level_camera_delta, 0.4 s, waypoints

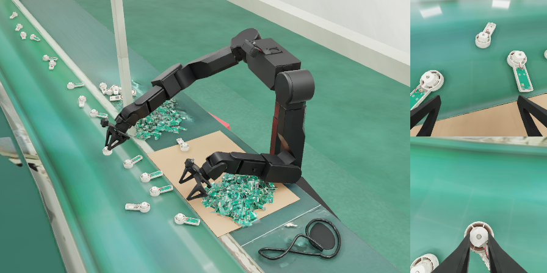R -422 1141 1590, -56 72 -41, -59 -1 81, 21. L -75 1147 1313, -76 60 -25, -33 -1 95, 99. Camera 1213, 0 56 83, 100 0 0

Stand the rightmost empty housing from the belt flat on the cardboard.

R498497500499500500494
